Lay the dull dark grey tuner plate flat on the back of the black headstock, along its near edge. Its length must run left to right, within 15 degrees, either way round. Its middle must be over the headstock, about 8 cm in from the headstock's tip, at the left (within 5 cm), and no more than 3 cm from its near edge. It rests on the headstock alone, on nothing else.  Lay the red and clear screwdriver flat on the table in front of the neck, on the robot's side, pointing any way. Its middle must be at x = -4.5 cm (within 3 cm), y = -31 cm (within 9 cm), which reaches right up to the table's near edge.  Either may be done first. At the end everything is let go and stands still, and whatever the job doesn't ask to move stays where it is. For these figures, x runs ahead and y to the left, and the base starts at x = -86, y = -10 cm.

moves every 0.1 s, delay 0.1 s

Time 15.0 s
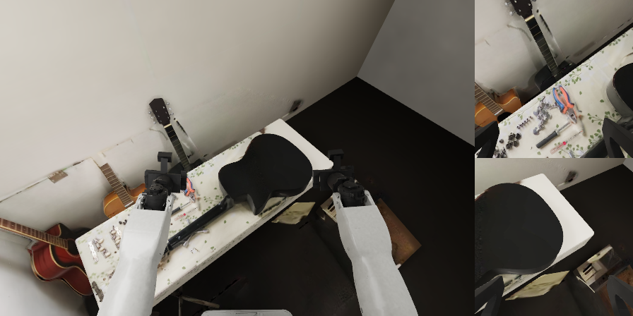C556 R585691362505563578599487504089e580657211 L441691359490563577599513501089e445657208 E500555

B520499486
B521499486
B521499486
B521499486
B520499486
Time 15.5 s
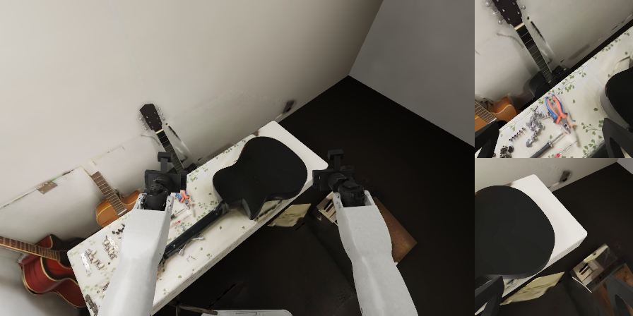C556 R584686364505563578599487505089e579653213 L439686361490563577599513502089e444652210 E500555

B520499486
B520499486
B520499486
B520499487
B520499487
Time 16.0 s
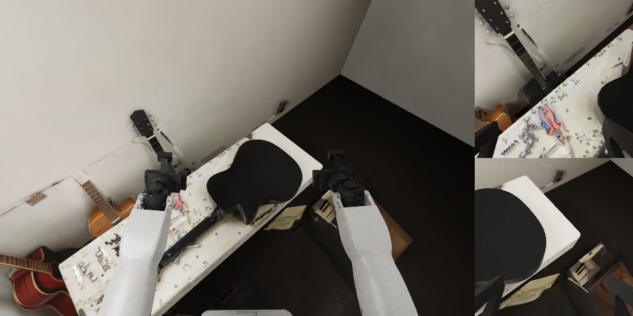C556 R584686364505563578599487504089e578652213 L439686361490563577599513501089e443651211 E500555

B520500486
B520500486
B520500486
B521499486
B521499486
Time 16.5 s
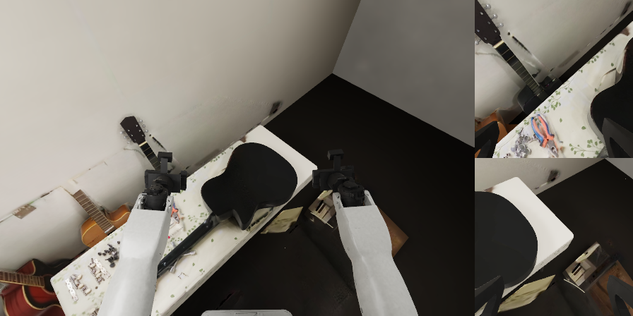C556 R584686364505563578599487504089e579652213 L440686361490563577599513502089e444651210 E500555

B521499486
B520499486
B520499486
B520499486
B515500491
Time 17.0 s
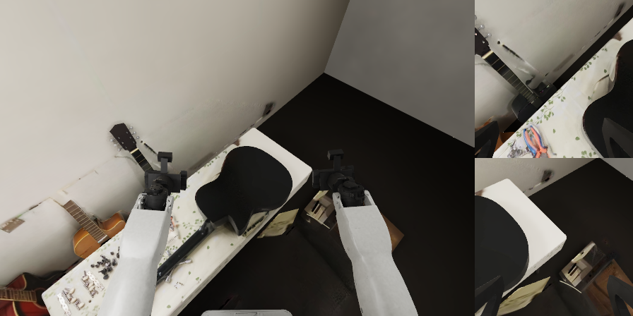C556 R584688363505563578599487504089e579654212 L439688360490563577599513502089e444654209 E500555

B510500495
B506500498
hold
hold
hold
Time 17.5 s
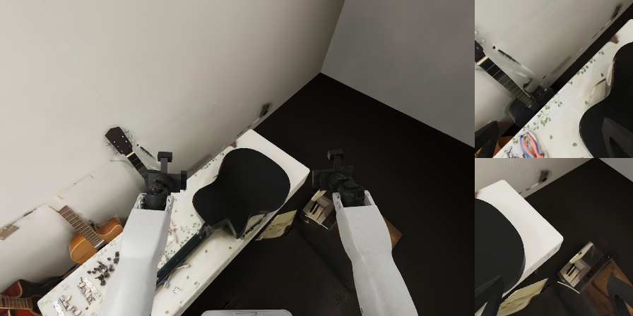C557 R581686361505563578599487504089e577652210 L437686358490562577599513502089e441651206 E500555

hold
L495507497499499500500e499500498
L479524489496497498500e498500495
L457548475492493497500e495499490
L433573456488488496500e492498483
L419592435485485494500e490497477
L408601414483483492500e488496473
L441564440489489496500e492497482
